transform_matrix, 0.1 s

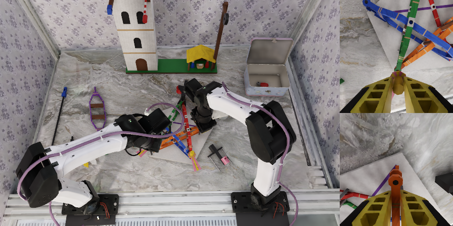R 284 -113 50, 0 1 -100, -91 -41 0, 10. L 197 82 112, 29 -10 -95, -29 -96 1, 14. Camera -152 2 953, 49 1 -87, -1 -100 -2
right matrix: 0.412 -0.911 -0.004 0.284 -0.911 -0.412 0.010 -0.113 -0.011 0.000 -1.000 0.050; gripper: 0.010
left matrix: 0.909 -0.294 0.294 0.197 -0.277 -0.956 -0.101 0.082 0.310 0.011 -0.951 0.112; gripper: 0.014

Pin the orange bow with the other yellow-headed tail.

right matrix: 0.412 -0.911 -0.004 0.284 -0.911 -0.412 0.010 -0.112 -0.011 -0.001 -1.000 0.050; gripper: 0.000
left matrix: 0.909 -0.294 0.295 0.196 -0.279 -0.956 -0.093 0.083 0.310 0.002 -0.951 0.105; gripper: 0.000
